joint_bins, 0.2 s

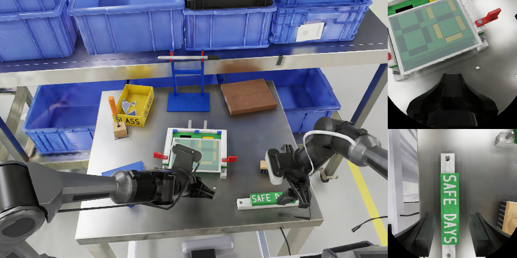R joints 6 72 -40 20 60 -93, 190 -210 51, 3 30 -95, 100 -2 2, 45. L joints -62 93 -48 52 25 -75, 245 0 37, 53 -31 -79, -50 -86 0, 0. Camera -196 19 736, 67 -4 -75, -7 -100 -2

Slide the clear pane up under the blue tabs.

127 128 128 128 128 127 131 128 128 128 128 128 128 0
